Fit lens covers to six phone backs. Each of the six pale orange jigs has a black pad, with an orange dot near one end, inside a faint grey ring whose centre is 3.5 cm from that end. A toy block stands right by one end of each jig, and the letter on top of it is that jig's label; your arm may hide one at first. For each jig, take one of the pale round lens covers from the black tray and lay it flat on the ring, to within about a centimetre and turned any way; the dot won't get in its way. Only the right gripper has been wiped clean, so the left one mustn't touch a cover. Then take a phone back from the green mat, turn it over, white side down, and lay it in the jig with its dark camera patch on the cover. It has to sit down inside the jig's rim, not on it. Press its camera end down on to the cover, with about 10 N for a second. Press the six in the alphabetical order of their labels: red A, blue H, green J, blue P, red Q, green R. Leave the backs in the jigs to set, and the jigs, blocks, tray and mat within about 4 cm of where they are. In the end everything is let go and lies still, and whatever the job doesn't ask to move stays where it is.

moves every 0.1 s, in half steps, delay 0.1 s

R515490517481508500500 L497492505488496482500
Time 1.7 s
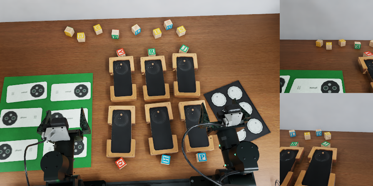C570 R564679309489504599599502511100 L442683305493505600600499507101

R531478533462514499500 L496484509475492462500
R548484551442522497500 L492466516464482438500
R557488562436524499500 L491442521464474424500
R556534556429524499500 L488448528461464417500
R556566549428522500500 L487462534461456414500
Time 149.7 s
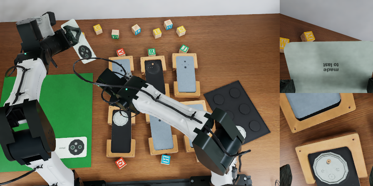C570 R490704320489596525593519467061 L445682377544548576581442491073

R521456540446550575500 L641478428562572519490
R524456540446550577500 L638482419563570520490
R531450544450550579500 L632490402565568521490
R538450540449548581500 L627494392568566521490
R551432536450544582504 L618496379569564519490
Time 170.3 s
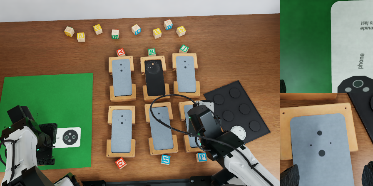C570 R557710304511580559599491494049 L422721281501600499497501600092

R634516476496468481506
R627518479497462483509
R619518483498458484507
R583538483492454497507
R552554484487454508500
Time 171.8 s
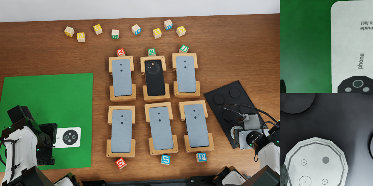C570 R600724294503588548599492508067 L422721281501600499497501600092

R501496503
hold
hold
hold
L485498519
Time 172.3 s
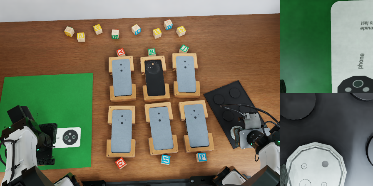C570 R600724295503587550599492509067 L422721281501600499497501600092

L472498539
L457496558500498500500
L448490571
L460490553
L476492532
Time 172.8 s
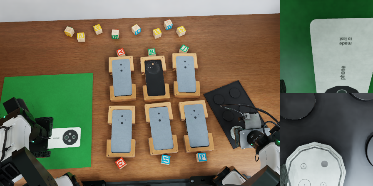C570 R600724295503587550599492509067 L417722287502600497496503600092

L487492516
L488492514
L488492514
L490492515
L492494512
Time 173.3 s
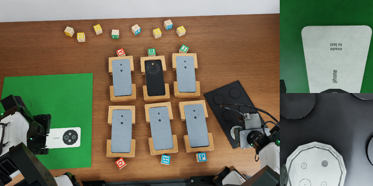C570 R600724295503587549599492509067 L415722289502600498495502600092

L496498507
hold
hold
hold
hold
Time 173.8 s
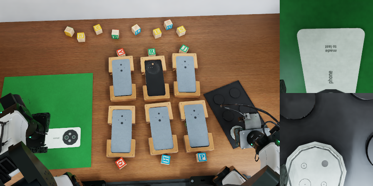C570 R600724295503587549599492509067 L414721290501600498496502600092

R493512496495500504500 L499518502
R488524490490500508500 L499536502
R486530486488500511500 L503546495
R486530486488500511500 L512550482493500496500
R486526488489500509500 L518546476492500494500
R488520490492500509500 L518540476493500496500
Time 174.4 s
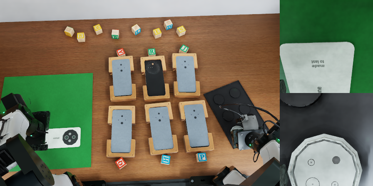C570 R598728293497589545600498509067 L412726294499600502496498600092

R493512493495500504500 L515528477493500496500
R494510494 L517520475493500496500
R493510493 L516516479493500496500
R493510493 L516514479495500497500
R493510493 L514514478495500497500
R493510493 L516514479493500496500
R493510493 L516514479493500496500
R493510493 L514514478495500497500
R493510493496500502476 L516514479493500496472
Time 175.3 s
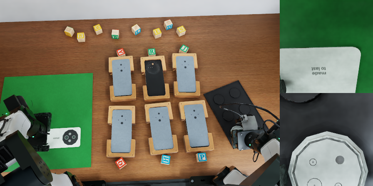C570 R598729293495590543600501509067 L412729293499600501496499600092

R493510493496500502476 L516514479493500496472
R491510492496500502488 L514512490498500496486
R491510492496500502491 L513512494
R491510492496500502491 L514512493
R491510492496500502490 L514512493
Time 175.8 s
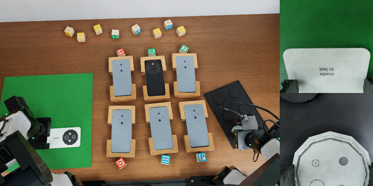C570 R598729293496590543600501509053 L412729291499600498496502600066

R491510492 L514512493
R491510492 L514512493
R492510490 L514512493
R503486502504502493490 L513512492
R516462513515500484490 L513512492
R513436513515500484490 L513488492
R502420511509500489490 L513464492
R471418541506500494490 L511438495
R451412573510502492490 L500414507506500502500
R420436591508508498490 L487402523512500508500
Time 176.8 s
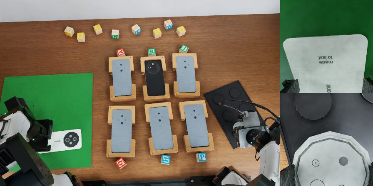C570 R595718297498589546599495513053 L416726288504600494496506600065

R408460592507518504490 L487404523512500508500
R407474594506524506490 L489434517510500507500
R410478596503528507490 L491460513510500507500
R409478601506528506490 L494476508507500504500
R407476604508528506490 L496478507505500503500
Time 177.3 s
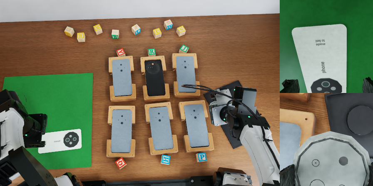C570 R574713313495588547598496519053 L415715290503600497496503600065

R404476605508526506490 L496478507505500503500
R403474606508524506490 L496478507505500503500
R399472608510522507490 L494480506506500506500
R397472609510520507490 L497486505
R394472610512518508490 L499494502
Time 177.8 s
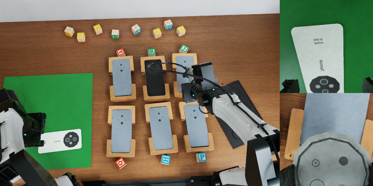C570 R549712335494588547599499514053 L414713291501600499496501600065

R393474607510516507490
R392476601507514507490
R391476600507514507490
R402492591507512504490
R411508580503512502490
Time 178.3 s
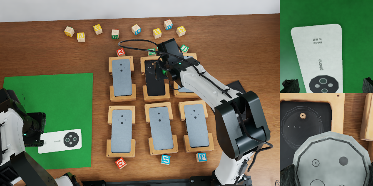C570 R527711355492587548599503511053 L414712291501600500496500600065

R447532547497510498490
R477546523493510496490
R494528508496508495490
R498504511501508498490
R495486511507506500490
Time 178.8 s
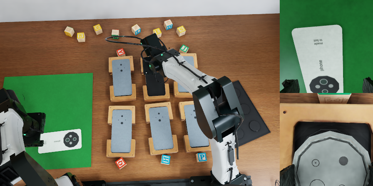C570 R517719363495590543600502508053 L414712291500600499496501600065

R494480513507506500490
R495484511507504500490
R495482511507504500490
R494486508504504501490
R496488507
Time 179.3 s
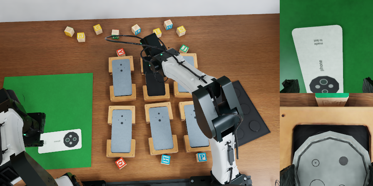C570 R517719364496590544600501507053 L414712291500600499495501600065

R498492503
hold
hold
L503518492500496500513
L507536486500492500513
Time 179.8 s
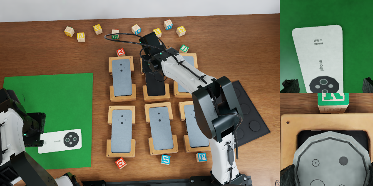C570 R516718365496589546600501505053 L414712291500600499495501600067

L513552473499490497520
L518562462496488495514
L515544469496492495507
L512526479496494495500
L507514486
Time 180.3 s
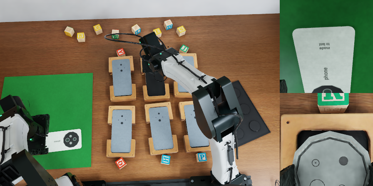C570 R516718365496589546600501505053 L415719288500600499491501600090

L506514487
L506514487
L506514487
L505510489
L502506494
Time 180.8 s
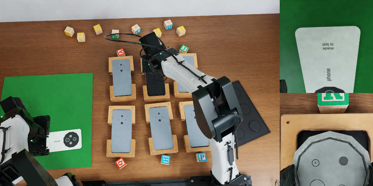C570 R516718365496589546600501505053 L416720287501600499491501600090

L501504498
hold
hold
hold
hold
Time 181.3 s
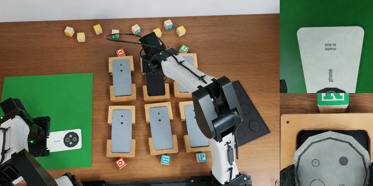C570 R516718364496589546600501505053 L416721287502600499490502599090

hold
L498518499
L497536501
L499544497
L504546493494500498500
L504538493
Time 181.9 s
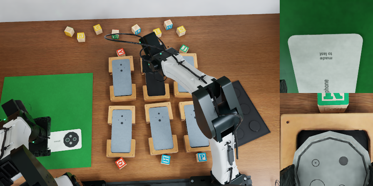C570 R516718364496589546600501505053 L415726288500600501489499599090

L504532493
L504522493495500497500
L504514493
L503508495
L502508497
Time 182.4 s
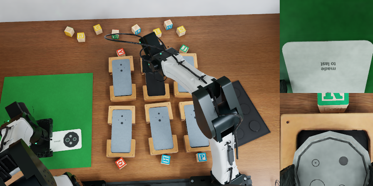C570 R516718364496589546600501505053 L415730287501600500489500599090

L502508497
L502506497
L501504498
L501504498
L501504498497500501474
L501504498497500501474
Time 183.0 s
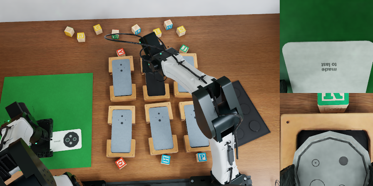C570 R516718364496589546600501505053 L415730287501600500489500599084

L501504498498500499486
L501504498498500499491
L502504497498500499491
L502504497498500499491
L502504497
L502504497
L502504497
L501504498
L502480497
L502456497
L499430502
L487408520507500507490
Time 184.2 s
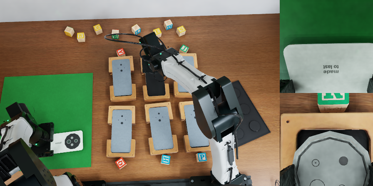C570 R516718364496589545600501505053 L417729285504600496489504599073

L478400533514500512490
L481402528512500510490
L484430521511500509490
L484454521511500509490
L487470516509500508490
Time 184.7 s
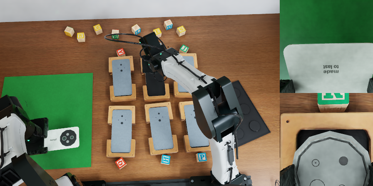C570 R516718364496589545600501505053 L417715286504600495489505599073

L491474513507500507490
L490474512507500507490
L490474512507500507490
L491478513507500507490
L494486508505500503490
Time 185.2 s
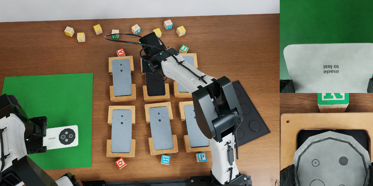C570 R516718364496589546600501505053 L416713287502600498489502599073

L496494502
hold
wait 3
R499516497498500499490
R503530495495500497490
R502536494493500496490 L507490529512516501490
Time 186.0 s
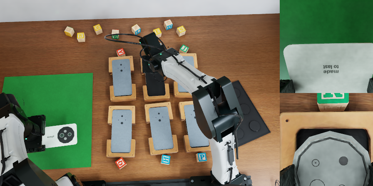C570 R517718364497589545600501505053 L415712288501600500488501599073

R501538496493500496490 L514480559523532501490
R502538497493500496490 L525466596539552502490
R501536498495500497490 L536456622552566501490
R499536497495500497490 L550446627557574501490
R502538497493500496490 L560442624557578501490
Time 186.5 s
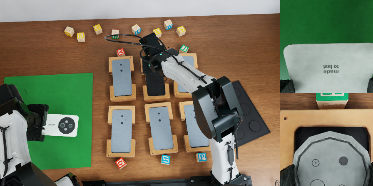C570 R517719364497589545600501505053 L417707302499598519512481598073

R501538496493500496514 L571440617555582503490
R502538497493500496508 L577440611556582506490
R498504503500500500500 L587442601557582509490
R493462510509498504500 L592442592557582511490
R493420510510500507500 L600444581556582513490
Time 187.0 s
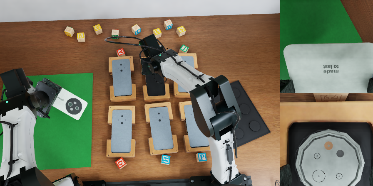C570 R517722363498590543600500505061 L427696325510585552555452568073

R494390508508502510500 L605448570556582513490
R491364503498516535500 L611454554555582515490
R484346506495532559500 L615464540554580516490
R483358496484544575500 L622478523553580518490
R489380491475552582500 L624486512553578518490
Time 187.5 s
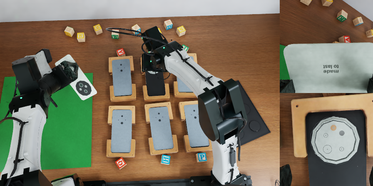C570 R516710359490593535599512498061 L444682342530560574583445512073

R486408481466552583500 L623492500554576519490
R480424472462550583500 L624498491554574519490
R479432467458550582500 L623512478553572521490
R484442458451548581500 L621522470553572521490
R487446458445548579500 L616538459552570523490
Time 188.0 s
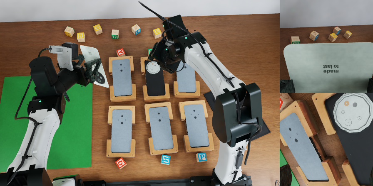C570 R517700355458588522578548460061 L465673346555531577583468454073

R490446457444546578500 L614546451552568523490
R492424458441542578505 L611544437555566522490
R496404459439540577505 L608542430558564521490
R496396466448532568526 L603530420561562521490
R496398466453526560523 L600520415562562519490
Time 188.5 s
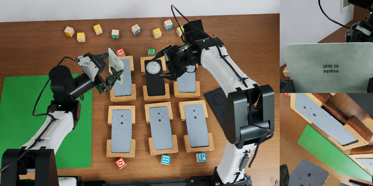C570 R517695348428569510538551423071 L485672341579509561560510420073

R483414465464514548522 L595516426551554517490
R473428461471504536512 L592518441541544515490
R477444470483500525506 L563526460522530510490
R487454480492500516500 L534522474511518505490
R494460487497500512500 L514520486505510503490
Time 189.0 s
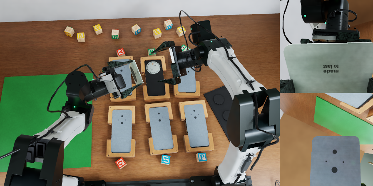C570 R515687344416553504521540411099 L500670331592500540536539415073

R495464489501500510500 L513518487501508503490
R497466491502500508500 L512520489499508502490
R497466491503500507500 L512520489499508502490
R499470494504500505500 L509518489497506501490
R498482496 L507514490
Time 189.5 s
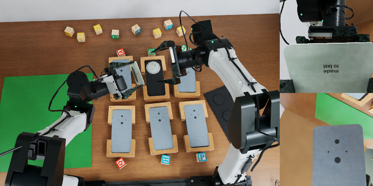C570 R515685343414550504519539410099 L501671331593500538534542416073

R498496499 L503510492
L501510496
L499510497
L499506497
L498504499
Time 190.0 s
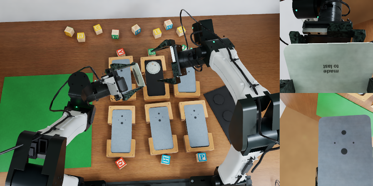C570 R514682343413549504519541410099 L502672330593500536532541415073

hold
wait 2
R476502486499492502500
R449502471501486503500
R431502459499480504500
R427500454498480506500
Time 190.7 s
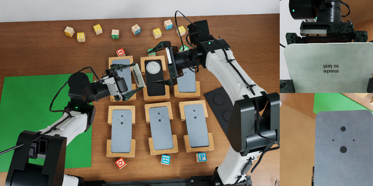C570 R509682340413549500523541412099 L502673329593501536532541415073

R445496464499484504500
R458498470498488503500
R479498484499494502500
R492498494
hold
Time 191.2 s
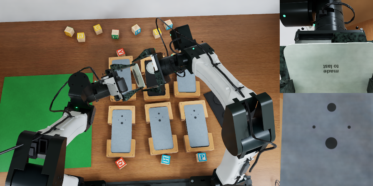C570 R499683333412547491531541414099 L502673329593501536532541415073

hold
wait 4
R500498500500500500463
R500498500500500500463
R500498500500500500483
R500498500500500500491
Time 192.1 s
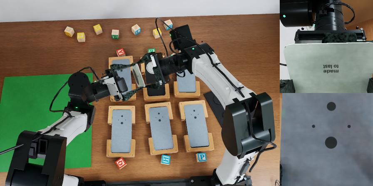C570 R499682333412547491531541414073 L502673329593501536532541415073

R500498500500500500491
R500498500500500500491
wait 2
L500500500500500500528
L500500500500500500528
L500500500500500500517
hold
